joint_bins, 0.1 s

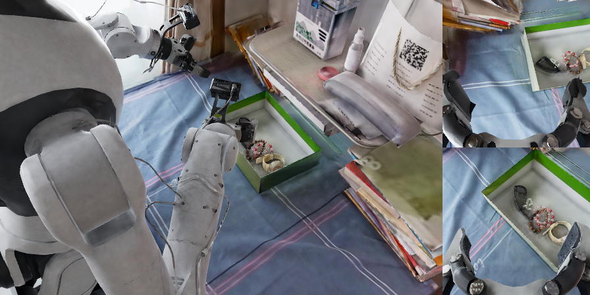R joints -79 -63 52 -119 -68 4 46, 401 -4 173, 63 57 -53, 67 -74 0, 120. L joints 90 -52 -72 -129 61 22 -46, 438 200 227, 83 -20 -53, -23 -97 1, 119. Camera -24 -572 920, 37 53 -77, 83 -56 1

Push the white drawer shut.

done
